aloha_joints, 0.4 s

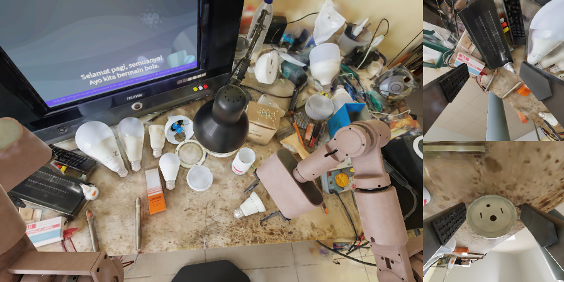R joints -68 100 82 -89 13 115 85, 372 -105 28, -12 29 -95, -93 -37 0, 82. L joints -129 -108 86 -104 25 138 -30, 437 406 162, 4 0 -100, 66 -75 3, 82. Camera 263 118 683, 43 -16 -89, -13 -99 11
[-2.244, -1.878, 1.505, -1.821, 0.434, 2.408, -0.520, 1.00, -1.191, 1.743, 1.431, -1.551, 0.234, 2.004, 1.479, 1.00]

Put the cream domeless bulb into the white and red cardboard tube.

[-2.244, -1.878, 1.505, -1.821, 0.434, 2.408, -0.520, 1.00, -1.186, 1.734, 1.425, -1.549, 0.244, 2.002, 1.485, 0.97]
